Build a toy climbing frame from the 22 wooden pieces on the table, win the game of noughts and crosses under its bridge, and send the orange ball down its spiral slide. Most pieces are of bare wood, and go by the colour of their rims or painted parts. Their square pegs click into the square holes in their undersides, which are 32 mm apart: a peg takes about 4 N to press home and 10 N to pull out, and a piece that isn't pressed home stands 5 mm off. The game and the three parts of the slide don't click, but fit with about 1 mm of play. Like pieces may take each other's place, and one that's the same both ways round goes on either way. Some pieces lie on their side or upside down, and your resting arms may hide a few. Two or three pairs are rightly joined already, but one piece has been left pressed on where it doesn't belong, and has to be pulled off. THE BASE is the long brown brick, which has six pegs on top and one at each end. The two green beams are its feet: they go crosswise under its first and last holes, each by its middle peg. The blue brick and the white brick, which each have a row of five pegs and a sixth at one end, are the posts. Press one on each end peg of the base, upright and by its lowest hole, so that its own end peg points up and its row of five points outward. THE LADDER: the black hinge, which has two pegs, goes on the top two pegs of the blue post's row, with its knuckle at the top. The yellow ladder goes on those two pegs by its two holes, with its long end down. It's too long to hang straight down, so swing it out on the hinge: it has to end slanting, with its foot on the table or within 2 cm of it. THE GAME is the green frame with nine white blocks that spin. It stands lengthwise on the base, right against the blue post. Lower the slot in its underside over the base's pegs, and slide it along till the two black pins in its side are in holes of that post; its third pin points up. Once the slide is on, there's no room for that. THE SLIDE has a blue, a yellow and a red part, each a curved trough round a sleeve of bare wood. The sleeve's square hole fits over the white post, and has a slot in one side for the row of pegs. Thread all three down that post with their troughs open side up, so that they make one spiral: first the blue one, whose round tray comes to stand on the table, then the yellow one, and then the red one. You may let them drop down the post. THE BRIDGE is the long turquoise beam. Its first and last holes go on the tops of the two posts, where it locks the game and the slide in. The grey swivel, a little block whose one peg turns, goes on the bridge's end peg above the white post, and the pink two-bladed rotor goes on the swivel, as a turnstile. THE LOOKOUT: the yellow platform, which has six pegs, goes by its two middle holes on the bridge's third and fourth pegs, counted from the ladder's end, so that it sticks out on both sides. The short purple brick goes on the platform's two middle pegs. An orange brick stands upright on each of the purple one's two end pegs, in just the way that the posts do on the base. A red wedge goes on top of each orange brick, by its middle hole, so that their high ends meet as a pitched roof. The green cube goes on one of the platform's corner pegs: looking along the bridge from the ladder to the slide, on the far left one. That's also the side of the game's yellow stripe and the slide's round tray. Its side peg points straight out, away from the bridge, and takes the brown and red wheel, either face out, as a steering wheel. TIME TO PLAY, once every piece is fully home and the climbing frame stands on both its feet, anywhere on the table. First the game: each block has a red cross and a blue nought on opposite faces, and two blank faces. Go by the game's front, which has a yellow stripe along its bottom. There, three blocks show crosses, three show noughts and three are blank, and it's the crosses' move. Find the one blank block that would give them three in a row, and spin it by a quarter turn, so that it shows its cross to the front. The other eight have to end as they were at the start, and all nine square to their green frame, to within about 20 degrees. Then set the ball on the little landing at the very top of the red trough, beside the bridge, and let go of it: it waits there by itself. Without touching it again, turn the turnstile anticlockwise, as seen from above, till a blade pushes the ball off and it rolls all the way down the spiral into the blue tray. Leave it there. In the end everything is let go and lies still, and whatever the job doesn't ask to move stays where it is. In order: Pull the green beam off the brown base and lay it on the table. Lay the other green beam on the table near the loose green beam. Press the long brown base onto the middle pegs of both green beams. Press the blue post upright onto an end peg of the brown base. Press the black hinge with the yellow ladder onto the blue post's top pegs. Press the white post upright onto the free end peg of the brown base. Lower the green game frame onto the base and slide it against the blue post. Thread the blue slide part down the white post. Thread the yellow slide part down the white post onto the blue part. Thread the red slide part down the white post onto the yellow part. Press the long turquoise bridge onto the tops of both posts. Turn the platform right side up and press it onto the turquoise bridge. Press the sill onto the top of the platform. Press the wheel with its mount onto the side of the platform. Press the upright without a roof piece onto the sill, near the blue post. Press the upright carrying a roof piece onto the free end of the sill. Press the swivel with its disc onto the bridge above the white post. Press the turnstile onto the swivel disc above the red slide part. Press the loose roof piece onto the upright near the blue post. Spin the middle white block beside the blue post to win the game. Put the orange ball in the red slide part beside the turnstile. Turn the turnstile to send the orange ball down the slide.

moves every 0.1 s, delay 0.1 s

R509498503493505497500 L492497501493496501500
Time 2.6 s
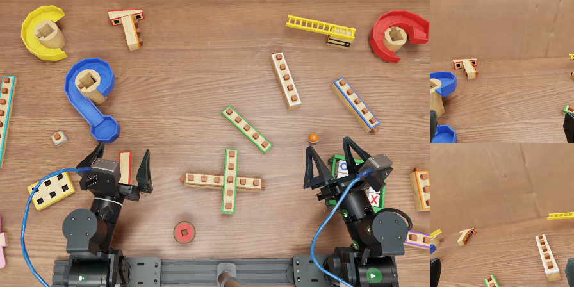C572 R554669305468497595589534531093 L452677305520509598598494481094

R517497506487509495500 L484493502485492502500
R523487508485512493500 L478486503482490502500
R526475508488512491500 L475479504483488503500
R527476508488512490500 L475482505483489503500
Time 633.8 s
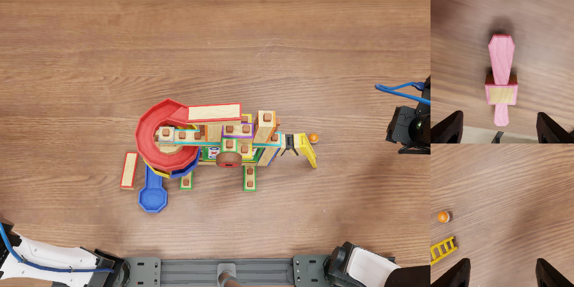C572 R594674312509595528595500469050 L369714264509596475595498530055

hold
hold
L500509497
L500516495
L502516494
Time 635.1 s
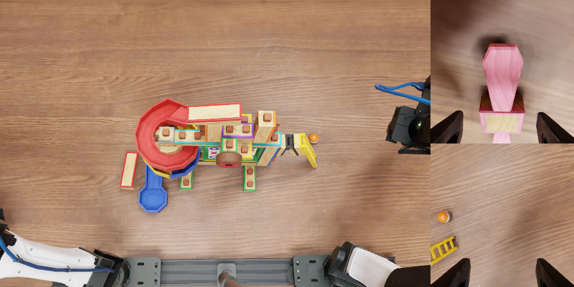C572 R594674312509595528595500469050 L370723261509597476595499530055

L502509498
L501506498
L501503499
hold
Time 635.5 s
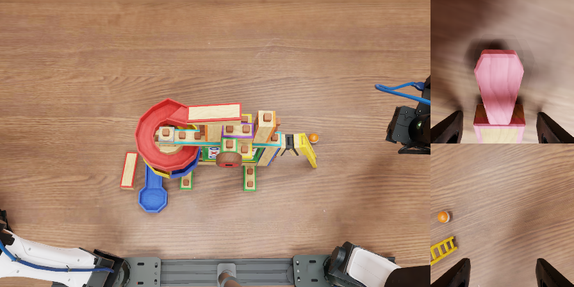C572 R594674312509595528595500469050 L370725260509596475595498530055

hold
hold
L500501500500499500460
L500500500500499500460
L500500500500499500466
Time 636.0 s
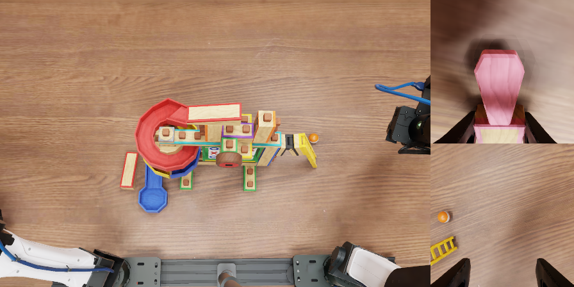C572 R594674312509595528595500469050 L370725260509596475595498530034

L500500500500499500470
L500500500500499500470
L500500500500499500470
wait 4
R490493509505501498500 L496487502501500502490
R480486518510502496500 L493473504502499504490
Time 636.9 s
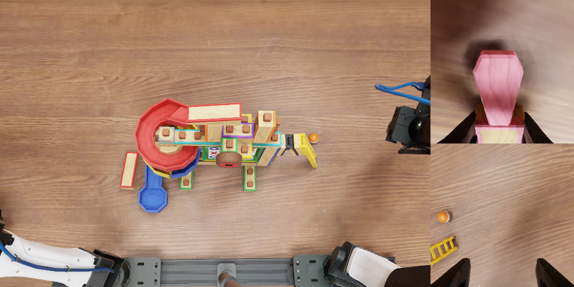C572 R594674312510595529595500469050 L370725260509596475595498530031

R473481522513503494500 L488462507503499506490
R473478517514506496500 L491458519505496509490
R476478514515508497500 L497458531506493511490
R477478512515509498500 L506462538507491509490
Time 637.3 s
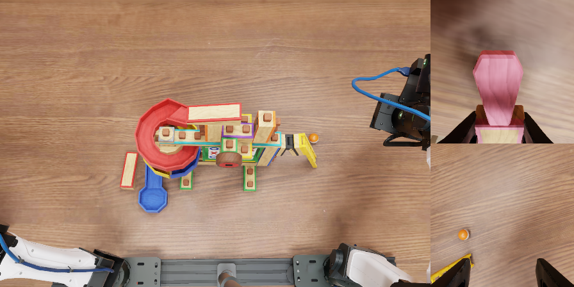C572 R585668320513590542596499471050 L370719261509596475594499533031

R485485506510508499500 L505471533507493507490
R485485505511509501500 L508472532507490507490
R482482507513508502500 L514469534507488507490
R476478508515507503500 L518466539508486508490
